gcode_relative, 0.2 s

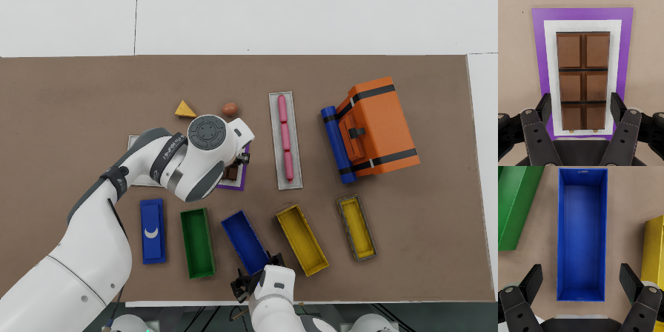R 280 -17 94, 30 17 -94, 50 -87 0, 87. L 571 62 43, -1 -2 -100, -14 -99 2, 66. Camera 450 -11 870, 12 1 -99, -1 -100 -1

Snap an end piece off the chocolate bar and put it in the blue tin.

T1 G91 G1 X0.0 Y0.0 Z0.0 A0.0 B0.0 C0.0 S87.6
T2 G91 G1 X0.1 Y0.0 Z-1.0 A0.0 B-0.1 C0.0 S66.2
